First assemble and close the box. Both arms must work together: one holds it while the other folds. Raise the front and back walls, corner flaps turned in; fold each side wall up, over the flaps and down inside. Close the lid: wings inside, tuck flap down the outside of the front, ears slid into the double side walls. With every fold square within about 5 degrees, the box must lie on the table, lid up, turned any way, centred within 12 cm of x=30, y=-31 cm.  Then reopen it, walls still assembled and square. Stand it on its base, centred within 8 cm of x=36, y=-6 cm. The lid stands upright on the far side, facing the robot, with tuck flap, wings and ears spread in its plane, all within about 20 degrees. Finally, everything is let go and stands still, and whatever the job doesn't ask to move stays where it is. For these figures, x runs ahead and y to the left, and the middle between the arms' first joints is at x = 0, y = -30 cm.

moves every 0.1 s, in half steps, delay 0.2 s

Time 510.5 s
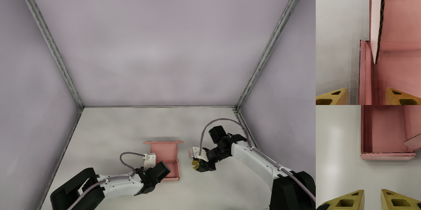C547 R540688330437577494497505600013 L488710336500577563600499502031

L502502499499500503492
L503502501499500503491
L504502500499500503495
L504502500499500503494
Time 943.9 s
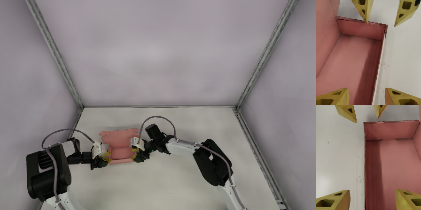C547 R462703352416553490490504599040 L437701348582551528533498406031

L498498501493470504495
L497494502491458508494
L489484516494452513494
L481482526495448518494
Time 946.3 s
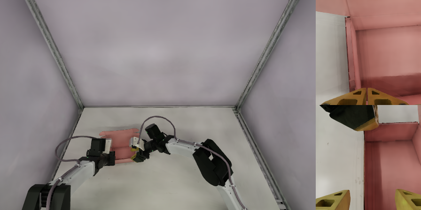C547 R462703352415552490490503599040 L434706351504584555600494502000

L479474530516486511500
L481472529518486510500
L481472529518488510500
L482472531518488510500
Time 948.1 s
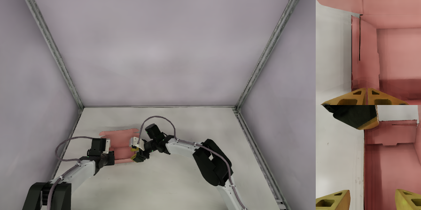C547 R462703352415552490490503599040 L431707351499584554600496509000

L488472529517492508500
L488472529517492508500
L487474528517492508500
L488474529519492507500
L488474529519492507500
L488474529516492506500
L490470528519492507500
L491468527519492507500
L495466525517492508500
L496464527517492508500
L493464526518492505500
L490464525518492505500
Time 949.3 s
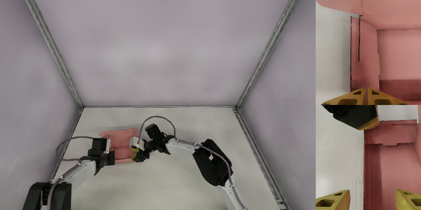C547 R462703352415552490490503599040 L432707352498584554600497509000

L488468522516492506500
L488468522516492506500
L488468522516492506500
L486468523516492506500
L486466523516492506500
L491468523516494506500
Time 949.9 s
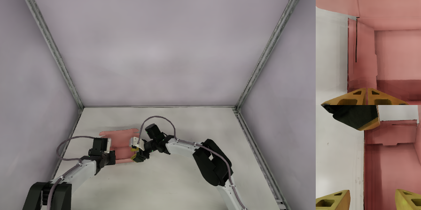C547 R462703352415552490490503599040 L432707352498584554600497509000

L491470523515494505500
L491470520515494505500
L492470522515494505500
L491470520515494505500
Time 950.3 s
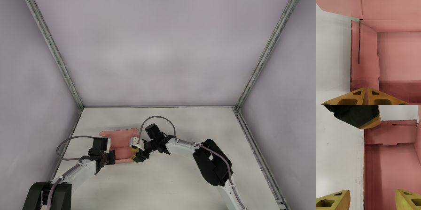C547 R462703352415552490490503599040 L432706352496584554599498510000

L494470520515496505500
L494470520515496505500
L494470520515496505500
L493470519515496505500
L494470520515496505500
L493472519515496505500
L494470520515496505500
L493472519515496505500
L493470519515496505500
L493472519515496505500
L494472520515496505500
L493470519515496505500
L493470519515496505500
L494470520515496505500
L493472519515496505500
L493470519515496505500
L493470519515496505500
R494500494502500492500 L493466519515496505500
R488500489503500482500 L492464517515496505500
R484504486504500473495 L491460515514496503500
R486514483504500466495 L490458514514496503500
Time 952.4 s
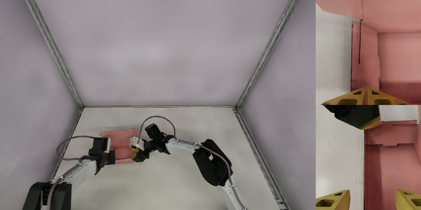C547 R461702351415552489490503599040 L432706352496584555599498510000

R496528483503500460494 L489458512514496503500
R503538486502502456494 L489460509512496504500
R510544489503504460494 L489466512512496504500
R513546494502504466500 L486472516512496504500
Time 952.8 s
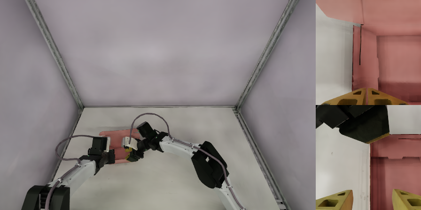C547 R455698349421560489487502599033 L432704352496583556599498510000

R514546496501504471500 L483476518512496504500
R511542502502502477500 L483478518512496504500
R513534501504502481500 L484478520512496504500
R508530502505502482500 L482480521512498504500
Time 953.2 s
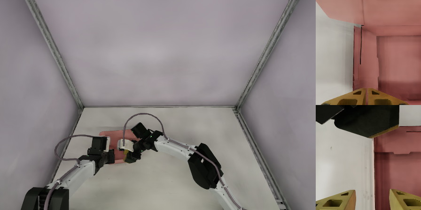C547 R454701347428568489488503599029 L431703352496583556599498510000

R504526500505502482500 L484480522512498504500
R504522502505500485500 L484480522512498504500
R508522502503500486500 L489480524512500504500
R514520503502502489500 L491480523512500504500
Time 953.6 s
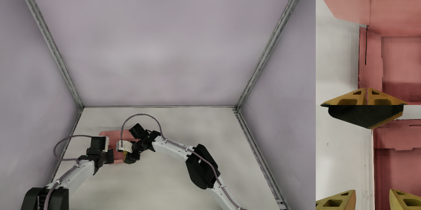C547 R453704347431572489489504599029 L430703352495583556599498512000

R515518502503502491500 L491480523512500504500
R514518503503502491500 L491482523511500502500
R514516503503502491500 L491482523511500502500
R514516503503502491500 L490482521511500502500
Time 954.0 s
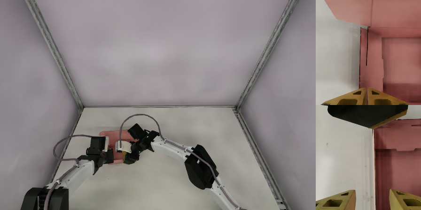C547 R452704347432573489489504599029 L430703352495583556599498512000

R514516503503502491500 L491484520510500505500
R514516503503502491500 L493484519509500503500
R514516503503500491500 L493484519509500503500
R513514501502500492500 L493484519509500503500
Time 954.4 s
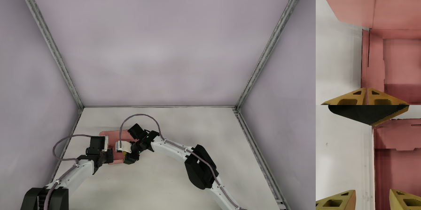C547 R452704347433573490489504599029 L429702353495583556599498512000

R510512501501500494500 L493486519509500503500
R507510500 L492486517509500503500
R506508501 L494488516509500503500
R506508501 L494488516509500503500
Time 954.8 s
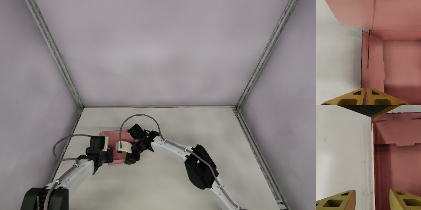C547 R453705347434575490489503599029 L429702353495582557599498512000

R506508501 L494488516509500503500
R506508501 L494488516509500503500
R504508500 L495488518508500502500
R504508500 L495488518510500501500
R504508500 L496488517508500502500
R504508500 L494488516509500503500
R504506500 L494488516509500503500
R504506500 L494488516509500503500
R503506498 L496488517508500502500
R503506498 L496488517508500502500
R503506498 L496488517510500501500
R503510498499500498495 L495490518508500502500
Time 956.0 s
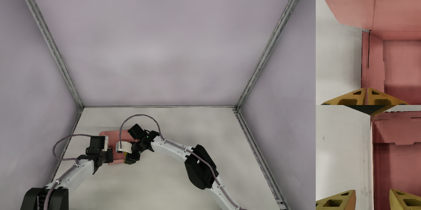C547 R453705348435575491489503599029 L429702353495582557599498512000

R503514498499500498495 L494494520508500502500
R502518496499500498494 L493496523509500503500
R501522497499500498495 L492498524511500502500
R501524497499500498494 L492496529511500502500
R497524499500500500495 L492496529511500502500
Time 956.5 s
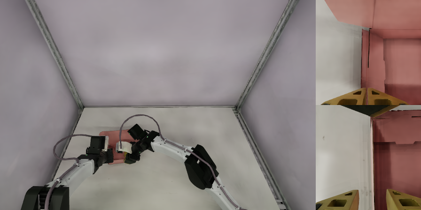C547 R454706348435575491489503599022 L429703353495583556599499512000

R497518499500500500494 L492494524511500502500
R496514500501500502494 L493488523511500502500
R496508500501500502495 L493486523513500501500
R496508500502500503495 L494486520511500502500
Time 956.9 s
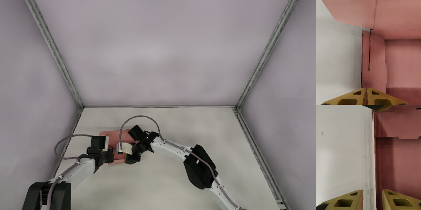C547 R454708347436576490489504599014 L429705354494583555599499512000

R496506500502500503495 L494486520511500502500
R496506500502500503495 L494486520511500502500
R494500502 L494486520511500502500
R492498503 L494486520511500502500
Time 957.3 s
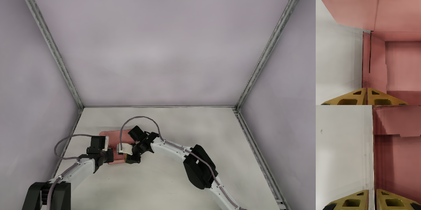C547 R454709347436576490489504599003 L429704354494583556599499512000

R494498502 L494486520511500502500
R494498502 L494486520511500502500
R494498502 L495488518510500501500
R494498502 L496492512507500500500
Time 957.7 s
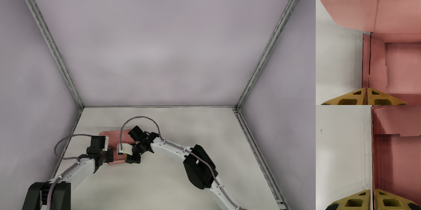C547 R454709347436576490489504599002 L429704355494582557599499512000

R494498502 L497496507
R496498500
hold
hold
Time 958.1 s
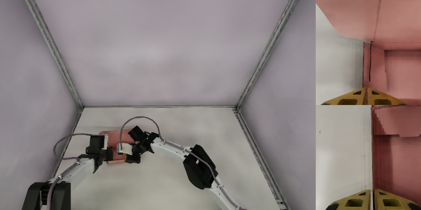C547 R454709347435576491489503599001 L428703357494580560599499512000

hold
hold
hold
hold
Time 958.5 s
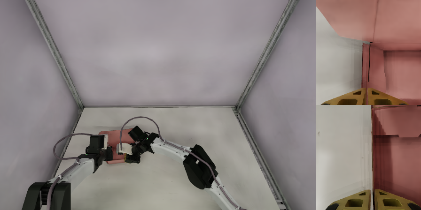C547 R453709348435575491489502599001 L428702357494580560599499512000

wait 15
L497512502
L493520504
L493520504
L497516502
L499510503
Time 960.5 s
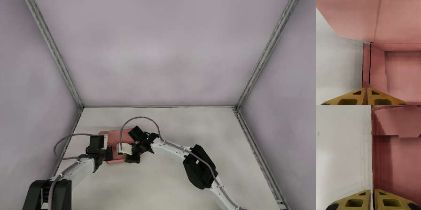C547 R453709348434575491489502599001 L427704357494580560599499512000

L500510504
L501512502
L498510501
L496508498
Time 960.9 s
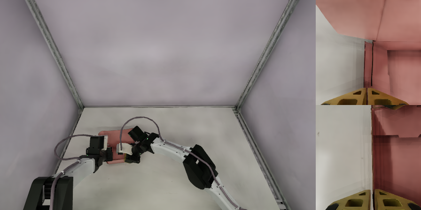C547 R453709348434575491489502599001 L427706358494580560599499512000

L495510496
L494512494
L496512493
L496512493
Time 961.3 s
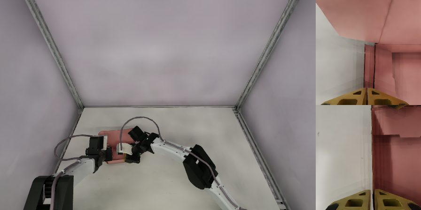C547 R453709348434575491489502599001 L426706358494579561599499512000

L500512493
L500510493
L503510493
L503510493
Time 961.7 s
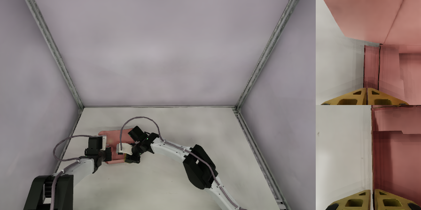C547 R453709348434575491489502599001 L425707359493579561599499512000

L503510493
L505510492
L503510491
L503510491
L502510492
L503508491
L502508492
